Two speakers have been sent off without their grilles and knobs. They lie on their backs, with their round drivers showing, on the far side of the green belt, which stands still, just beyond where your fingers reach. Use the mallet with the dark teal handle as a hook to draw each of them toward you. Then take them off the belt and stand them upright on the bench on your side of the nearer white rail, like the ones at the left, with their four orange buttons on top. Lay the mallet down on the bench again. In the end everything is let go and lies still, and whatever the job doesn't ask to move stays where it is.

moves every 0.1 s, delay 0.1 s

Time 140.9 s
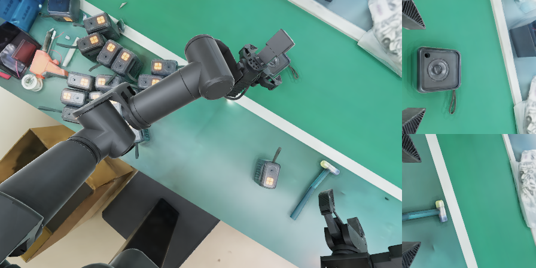C589 R597645209542572555571513430108e574564097 L554669314552575542562500422108e448614256

R504500495502496494500
R507496497504494491500
R506499493502495492500
R502500495501497496500 Le495496508
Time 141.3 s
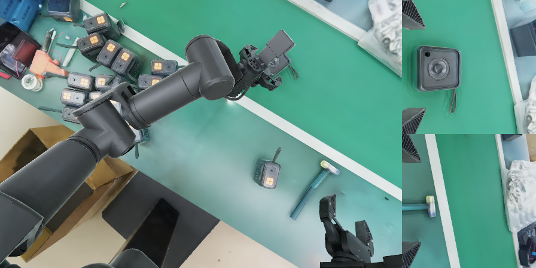C589 R599643208545565561577507436108e573561094 L554669313552575541562499422108e447613257

R502500497501498497500 Le495496508
R504498498501497496500 L499500502
R504499497501497495500
R505499496502498495500
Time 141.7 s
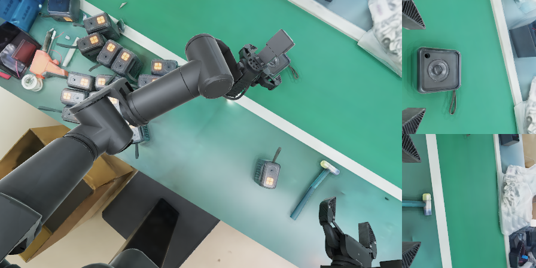C589 R601642208547560565580503440108e572559093 L554669314552575541562500422108e447612258

R504501496502498496500
R505500496501498496500
R503501497
R501501498 Le496497505
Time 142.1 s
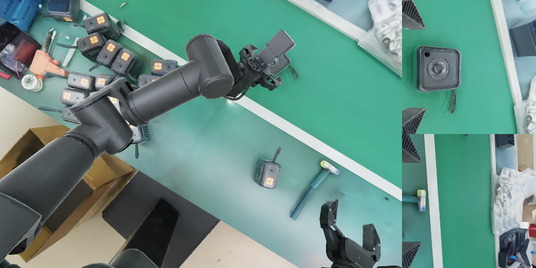C589 R602642207548557567581501441108e572559092 L554669313552575541562500422108e447612258

Le496497505
hold
hold
hold
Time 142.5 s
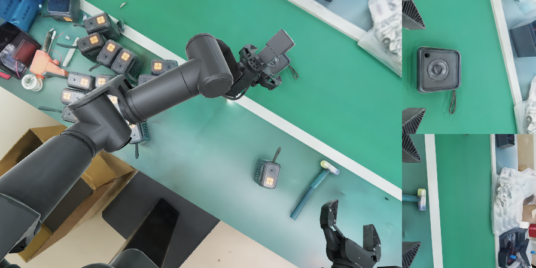C589 R602642207548557567581501441108e572559092 L554669314552575541562500422108e447611259

L508511506
L515521510
L515523510
L510513506
L508510506
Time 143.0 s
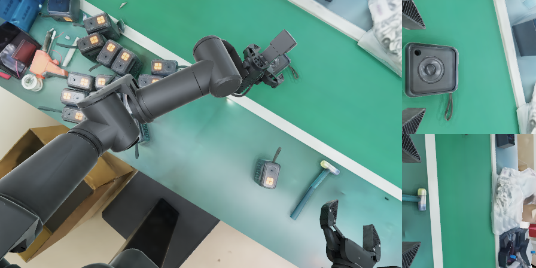C589 R602642207548557567581501441108e572559092 L559677318552575541562500422108e453609260

L509510506
L508511504
L507508504
L506507504e508492505
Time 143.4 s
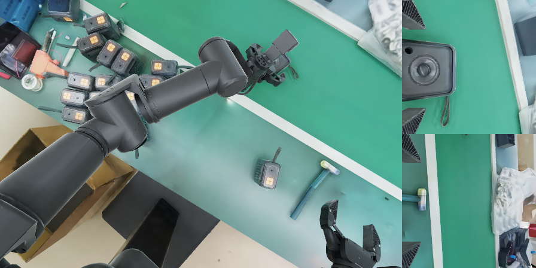C589 R602642206548557567581501441108e572559092 L562681319552575541562500422108e457607260

L505505504e506492506
L502504505
L502504504
L504503501
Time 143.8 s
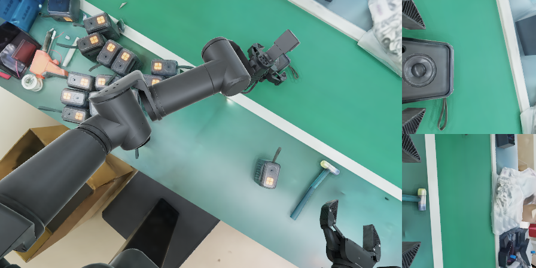C589 R602642206548557567581501441108e572559092 L564683321552575541562500422108e460605261

L503503502
L503503502
L502502501
hold
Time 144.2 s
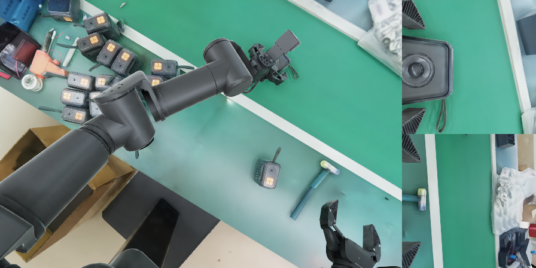C589 R602642206548557567581501441108e572559092 L564685321552575541562500422108e462604260

hold
hold
L501499501501500500460
L501499501501500500460
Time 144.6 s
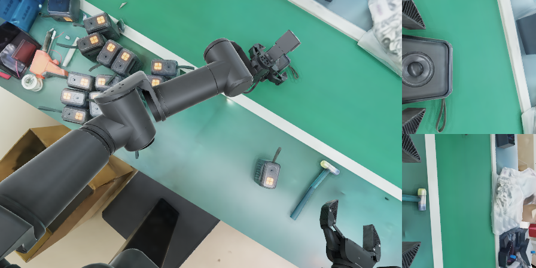C589 R602642206548557567581501441108e572559092 L565685321552575541562500422104e463604260

L500500500500500500460
L500500500500500500460
L500500500500500500460
L500500500500500500460
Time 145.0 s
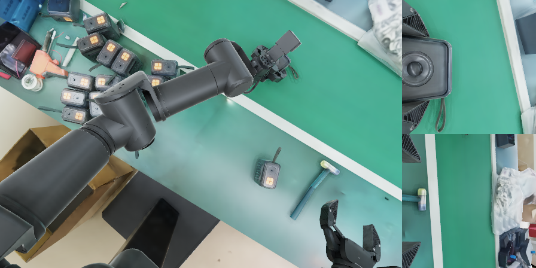C589 R602642206548557567581501441108e572559092 L565685321552574542562500422089e461604260

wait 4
L493485491
L486471481500501500490
L483476476
L481490473500502499490
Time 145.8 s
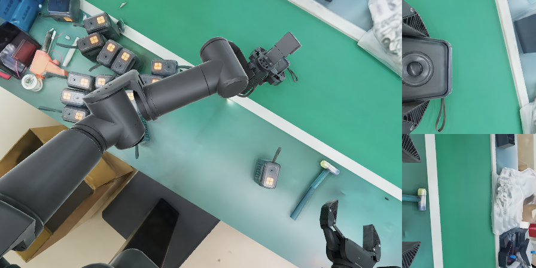C589 R602642206548557567581501441108e572559092 L559677313552575541561501421089e451609260

L479500470
L479499472500502499490
L479498472
L478498473500501500490
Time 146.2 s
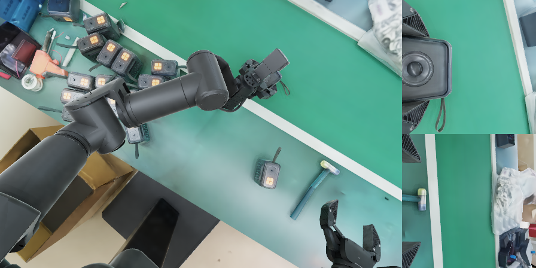C589 R602642207548557567581501441108e572559092 L551676303554574540559500420089e440614257

L479498472500502500490
L480498472
L479499472500501500490
L479500471499502500490
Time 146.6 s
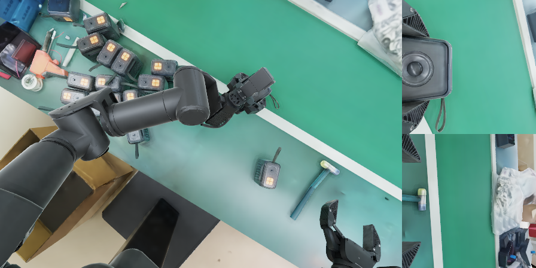C589 R602642206548557567581501441108e572559092 L542676290554575538557500418089e428618253

L478500472
L478500473500501500490
L479500472500502500490
L478500472e475505481
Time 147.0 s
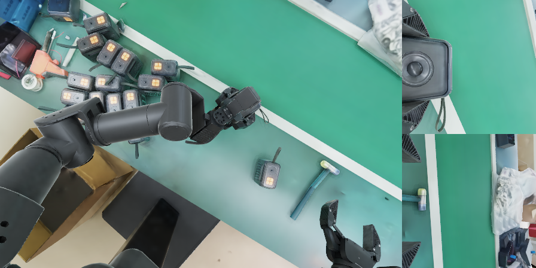C589 R602642206548557567581501441108e572559092 L534676280555575537555500417089e419619248

L479501472500502500490e476504479
L479501471
L479501473
L482501477500501500490
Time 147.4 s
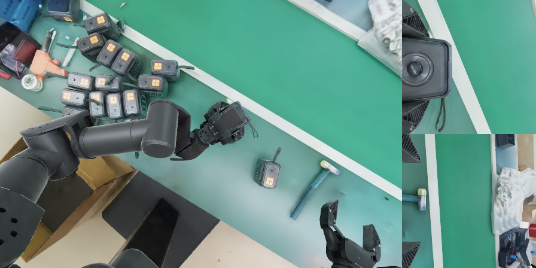C589 R602642207548557567581501441108e572559092 L526676268556575536554500416089e410620242

L487501482
L490504488
L492507491
L493509491500501500490
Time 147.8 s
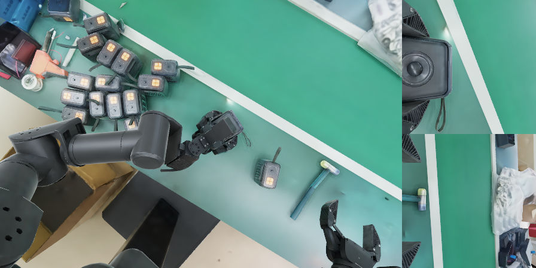C589 R602642207548557567581501441108e572559092 L521678262556575535553500415089e405619239

L495507493
L495505495
L496504496
L497503497
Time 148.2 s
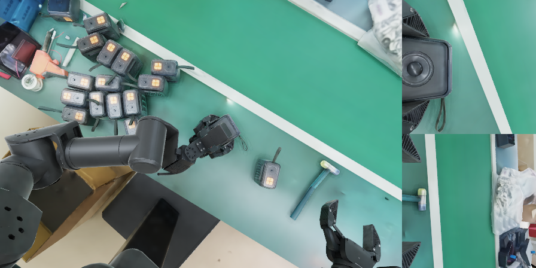C589 R602642206548557567581501441108e572559092 L519681260556575535553500415089e402619238

L497503497
L497504498
L497504497
L498502498
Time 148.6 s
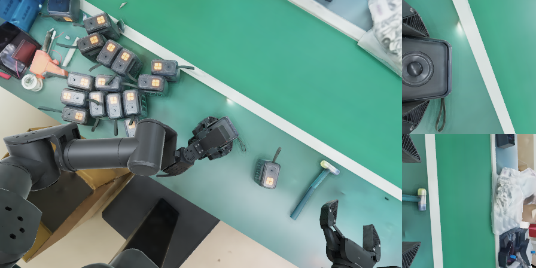C589 R602642206548557567581501441108e572559092 L519682258556575535553500415089e402618237

hold
hold
hold
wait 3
L500500501500501500519
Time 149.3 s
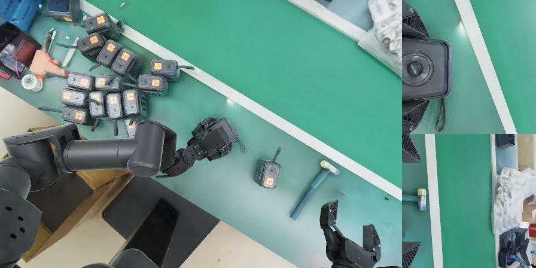C589 R602642207548557567581501441108e572559092 L518682258556575535552500415089e401618237

L500500501500501500519
L500500501500500500517
L500500500500500500509
hold
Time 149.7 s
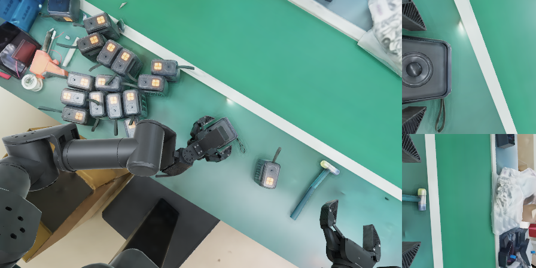C589 R602642207548557567581501441108e572559092 L518682258557575534552500415108e401618238

hold
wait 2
L499501499496500506500
L498501499492500513500
L502496503492500513500
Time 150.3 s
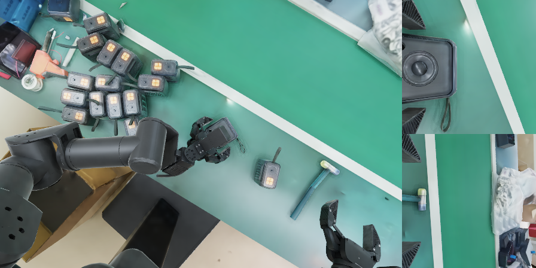C589 R602642207548557567581501441108e572559092 L516684256548583529551500414108e407620238

L503496504492500513500
L502498503491499514500
L503498503491499513500
L502499503491499513500
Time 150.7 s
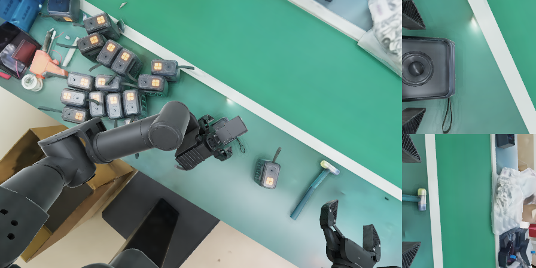C589 R602642206548557567581501441108e572559092 L516683257527595516552500414108e425622242

L501500502491499514500e535491526
L502500500491500514500e519472561
L498501503492501515500
L495501508494502516500
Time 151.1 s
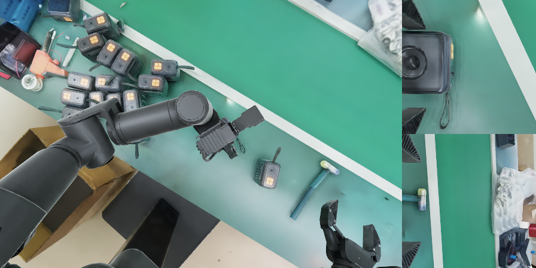C589 R602642207548557567581501441108e572559092 L516683255509600503553498415108e437616254

L497500504493501516500e533463541
L497500506493501516500
L497500506493501515500
L498500503493501515500
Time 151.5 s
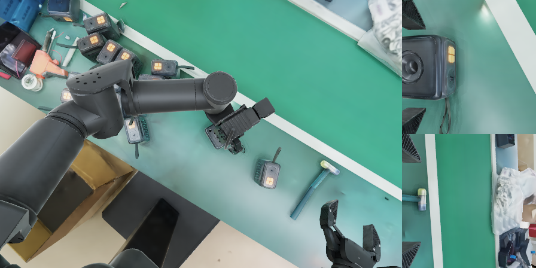C589 R602642207548557567581501441108e572559092 L514683255484598488552498415108e452602267

L498500503493500515500
L499500504497500509500
L500500505501500503500
hold
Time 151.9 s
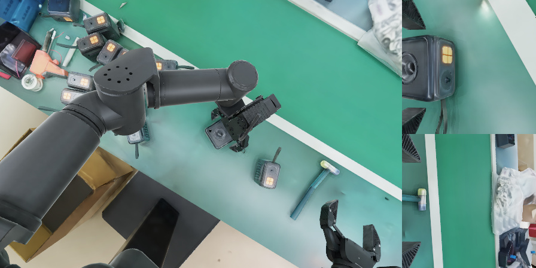C589 R602642207548557567581501441108e572559092 L514683256474595484552500415108e462597267

hold
hold
L500500499499500500460
L500500500500500500460
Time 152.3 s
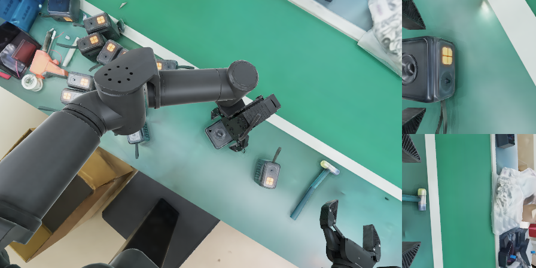C589 R602642207548557567581501441108e572559092 L514683256474595484552500415103e462597267

L500500500500500500460
L500500500500500500460
L499500500500500500460
L500500500500500500460
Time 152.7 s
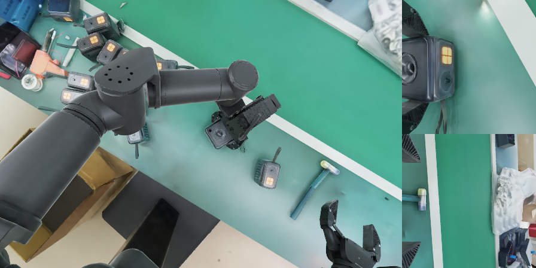C589 R602642207548557567581501441108e572559092 L514682256474595484552500415089e460596269

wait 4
L500485500504499496490
L501469501508497493490
L501473502511497489490e462484526
L501486501513497487490
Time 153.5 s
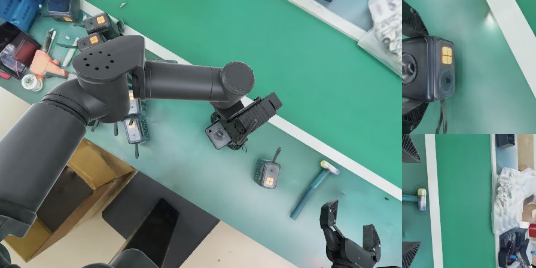C589 R602642206548557567581501441108e572559092 L515675257484598493556504418089e451594274

L499492499514497488490
L500493497512496487490
L500492497512496487490e474494507
L499493499513496488490e479493507
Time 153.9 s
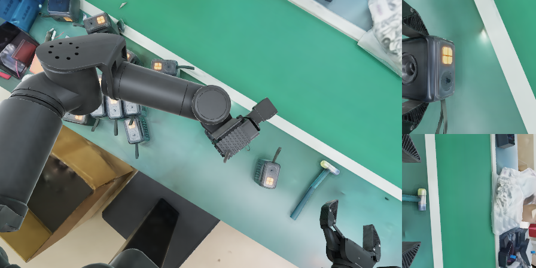C589 R602642207548557567581501441108e572559092 L515672257502599513563508423089e438594277

L500493499514497488490
L499494498513496488490
L498497496512496488490
L498497497512496488490
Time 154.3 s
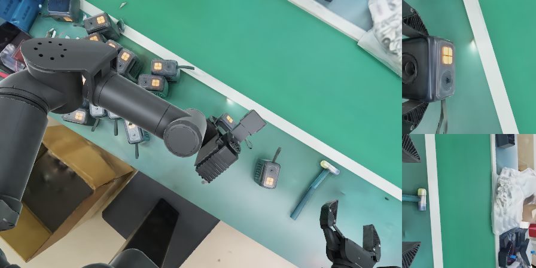C589 R602642207548557567581501441108e572559092 L517669259520592534570511429089e431595277

L497498497512496488490e489509493
L497499496512495488490e492511491
L497501497512495489490
L498502495512496489490
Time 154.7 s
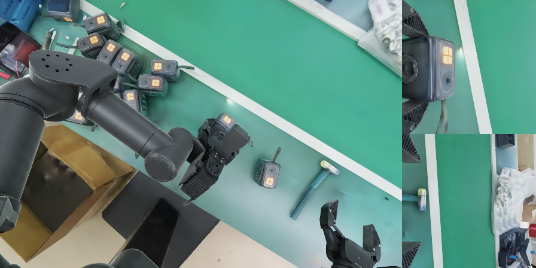C589 R602642207548557567581501441108e572559092 L517667259535576555577510437089e424603270

L498502496512496488490
L496504497512494489490
L497505497512494489490e485526464
L497505497511494488490
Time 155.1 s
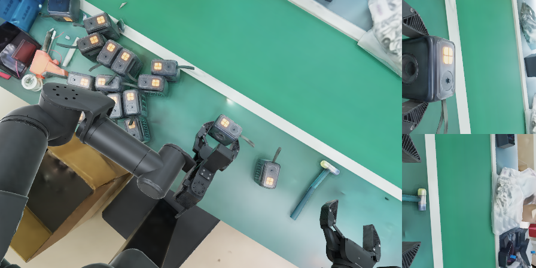C589 R602642207548557567581501441108e572559092 L517667259542558569582508443089e419612260

L498504498512495488490
L499504498512496489490
L498509498508497492490e491517464
L498511498505498496490e488515464
